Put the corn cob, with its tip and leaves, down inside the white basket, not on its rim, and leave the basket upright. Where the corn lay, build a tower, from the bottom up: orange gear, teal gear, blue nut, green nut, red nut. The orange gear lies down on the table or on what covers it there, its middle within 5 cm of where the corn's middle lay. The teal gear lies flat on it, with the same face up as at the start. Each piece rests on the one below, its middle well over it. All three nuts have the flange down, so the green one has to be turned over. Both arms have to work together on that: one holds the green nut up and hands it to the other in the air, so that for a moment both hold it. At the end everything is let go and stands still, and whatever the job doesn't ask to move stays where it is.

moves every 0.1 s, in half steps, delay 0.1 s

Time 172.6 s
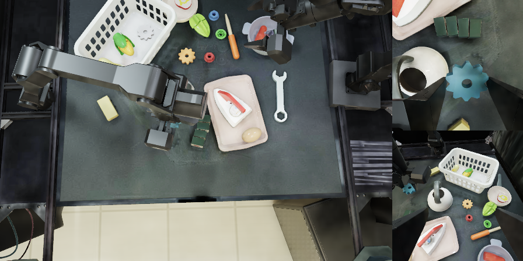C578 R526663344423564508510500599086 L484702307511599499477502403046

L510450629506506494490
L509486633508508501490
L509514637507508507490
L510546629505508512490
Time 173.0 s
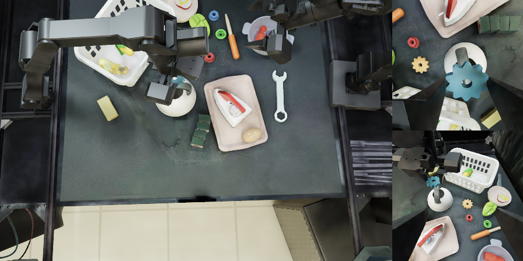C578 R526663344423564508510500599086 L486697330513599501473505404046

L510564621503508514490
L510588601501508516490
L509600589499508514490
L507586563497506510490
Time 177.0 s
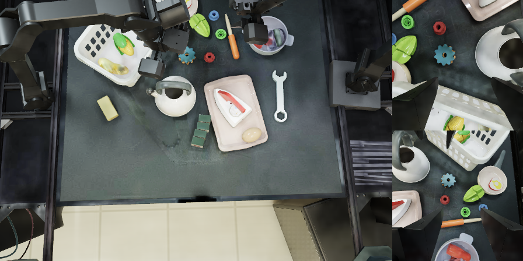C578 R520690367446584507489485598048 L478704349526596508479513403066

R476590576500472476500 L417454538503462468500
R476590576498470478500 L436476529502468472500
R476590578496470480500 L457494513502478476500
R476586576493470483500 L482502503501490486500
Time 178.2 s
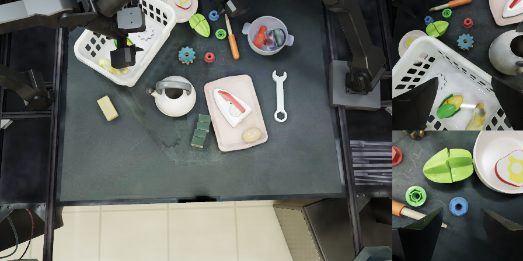C578 R511727396472594482448501585048 L462696355546587519509517402066

hold
R500518496
R499540492500502500500
R499546492
R498538494
R498526496
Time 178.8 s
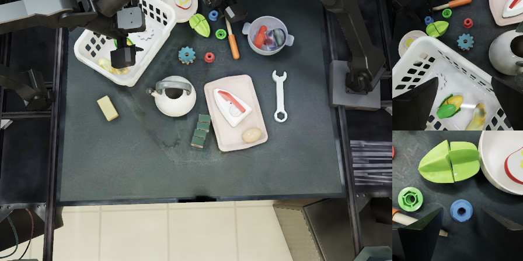C578 R511733395471594482449500586048 L462696355546587519509517402066

R498520498
R500510500500500500460
R500504500500500500460
R502502500500500500466
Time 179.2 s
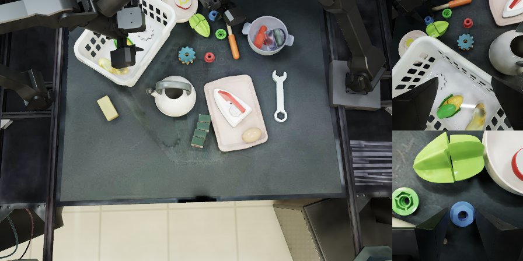C578 R511736394471594483449500586027 L462696355546587519509517402066

R502504500498500500479
R502504500500500500480
R500502500500500500479
hold
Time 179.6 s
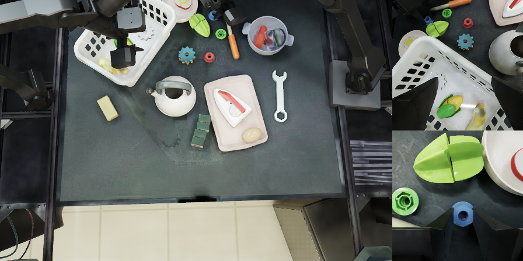C578 R511736394471594482449500586021 L462696355546587519509517402066

hold
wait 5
R502476498500502500490
R504452496500504500490
R496424474502512498490
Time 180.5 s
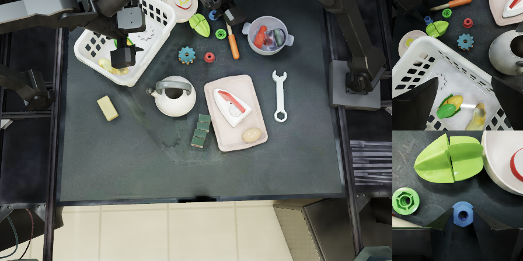C578 R511734394471594483449500586021 L462696355546587519509517402066

R488406451502520498490
R471426415502530500490
R460456395500534502490
R451488384500534504490
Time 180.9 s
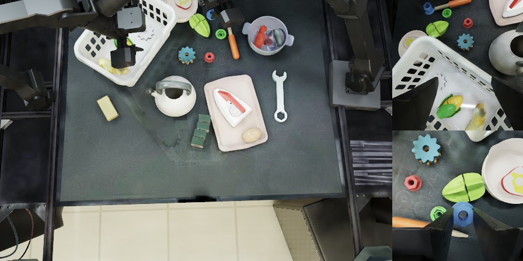C578 R507719382470595489463500593021 L462696355546587519509517402066

R449500386500534506490
R460516417498528506490
R469526441498520504490
R484518477498508502490
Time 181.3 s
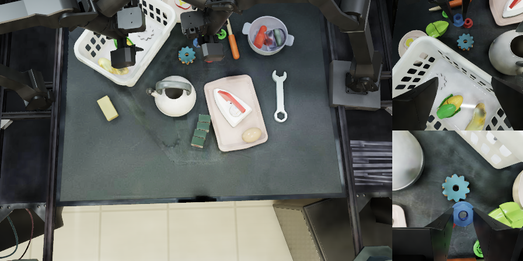C578 R497722362465594495484499599021 L462696355546587519509517402066

R495504492
R500496500
hold
hold
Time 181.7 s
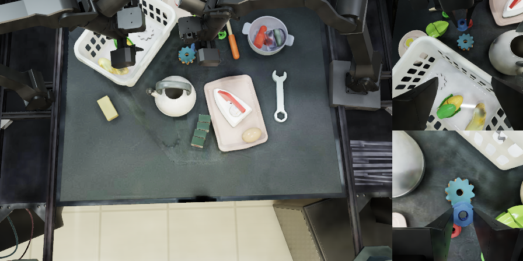C578 R497723361466594496486499599021 L462696355546587519509517402066

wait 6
R480512496
R458522493
R458530495
R470532496
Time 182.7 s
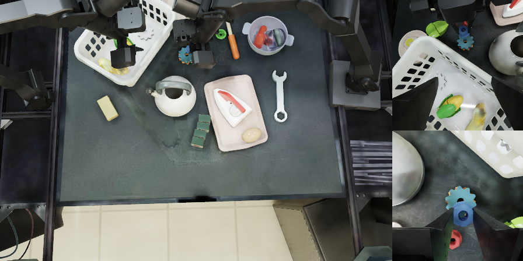C578 R492725359465594495485499599021 L462696355546587519509517402066

R486528499
R494522502
R500516500
R500514500
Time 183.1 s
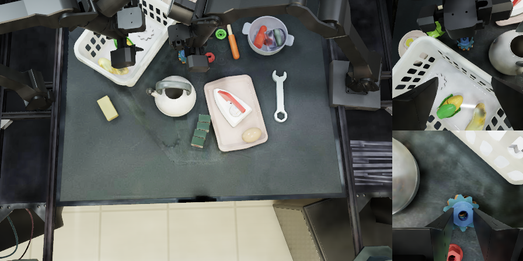C578 R489730359465594496485499599021 L462696355546587519509517402066

R500506500502500500524
R500502500500500500524
R500502500500500500523
hold
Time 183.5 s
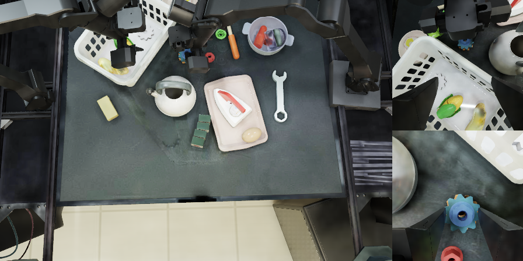C578 R489732359465594496485499599044 L462696355546587519509517402066

hold
hold
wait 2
R504480502
R508460503
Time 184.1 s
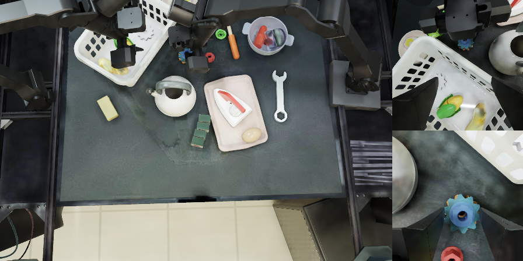C578 R489731359465594496485499599045 L462696355546587519509517402066

R527452516505498488500
R546456530508494479500
R574468550509492469509
R589476563507494464509
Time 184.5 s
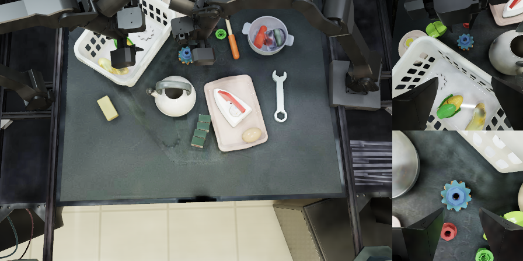C578 R496723363475597498483498598046 L462696355546587519509517402066

R591496565505496466506
R588510559502496470500
R563528541502498478500
R542534527501498484500
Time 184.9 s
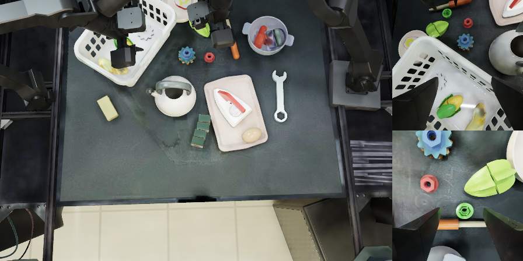C578 R513722375496600500479500598055 L462696355546587519509517402066

R517522511500498494500
R506508502
hold
hold
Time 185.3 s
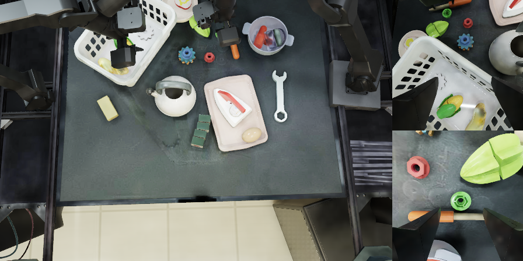C578 R517726378501600500478500598055 L462696355546587519509517402066

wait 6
R498520500
R500542500500498500500
R502548500
R502540500
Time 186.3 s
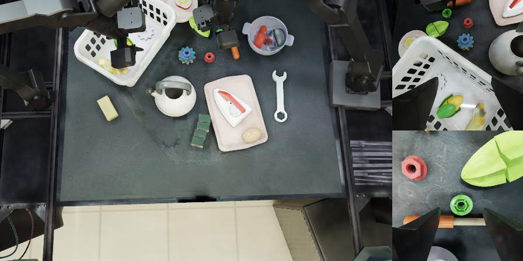C578 R517732378501600500477500597055 L462696355546587519509517402066

R498526500
R500520500
R500512500500498500460
R500506500500498500460
